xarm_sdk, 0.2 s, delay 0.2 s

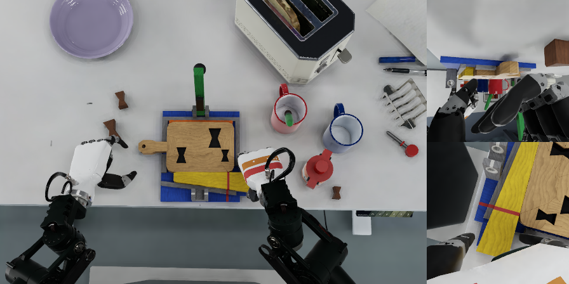R 357 -98 60, -10 36 -93, 96 29 1, 51, tips -52 98 198, -57 167 213, -54 106 159, -75 108 152, -95 111 146. L 398 154 50, 28 -79 -54, 94 33 0, 54, tips 33 100 189, 37 185 197, 42 129 142, 58 138 132, 77 145 123. Camera 166 -37 1260, 22 1 -97, 3 -100 0
right.set_servo_cartesian([357.0, -98.2, 60.3, 179.5, -21.6, 106.7])
right.set_gripper_position(446)
right.move_thumb(-51.7, 97.9, 197.7)
right.move_index(-57.2, 166.7, 212.8)
right.move_middle(-54.5, 106.2, 158.5)
right.move_ring(-75.0, 107.6, 151.6)
right.move_little(-95.5, 111.2, 145.7)
left.set_servo_cartesian([397.8, 154.2, 50.1, -179.9, 57.2, 109.6])
left.set_gripper_position(453)
left.move_thumb(33.3, 99.7, 188.7)
left.move_index(37.0, 184.6, 196.9)
left.move_middle(42.2, 128.8, 141.8)
left.move_ring(57.6, 137.9, 132.1)
left.move_little(77.0, 145.4, 122.8)

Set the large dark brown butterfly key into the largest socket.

right.set_servo_cartesian([357.7, -99.8, 60.2, 179.5, -21.3, 106.4])
right.set_gripper_position(495)
right.move_thumb(-51.6, 98.7, 197.6)
left.set_servo_cartesian([436.3, 189.3, 55.7, -180.2, 58.0, 110.9])
left.set_gripper_position(509)
left.move_thumb(33.4, 99.8, 188.7)
left.move_index(37.1, 184.4, 196.9)
left.move_ring(57.6, 137.9, 132.0)
